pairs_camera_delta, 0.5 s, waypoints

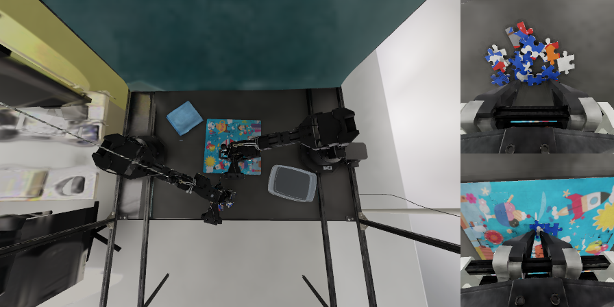R 25 22 796, 3 20 98, -100 -3 4, 5. L -51 196 770, 2 19 98, -97 -21 6, 51. Camera 807, -2 -20 -98

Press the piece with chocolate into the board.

R: position x=+0 y=+0 z=+0 rotation rx=+0.0 ry=-0.1 rz=+0.0 grip=-2 | L: position x=+0 y=+1 z=+1 rotation rx=+0.0 ry=-0.1 rz=-0.3 grip=-18
